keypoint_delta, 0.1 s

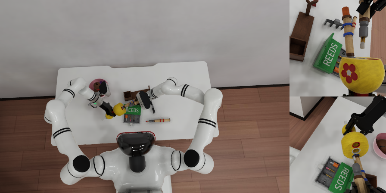R -46 1083 301, -51 86 -1, -43 -24 87, 21. L -204 1137 244, 46 84 -28, 26 -43 -87, 30. Camera 1300, 0 95 30, 100 0 0

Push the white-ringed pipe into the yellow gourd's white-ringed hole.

R493498505492495520508504483 L500500500492513526508487474
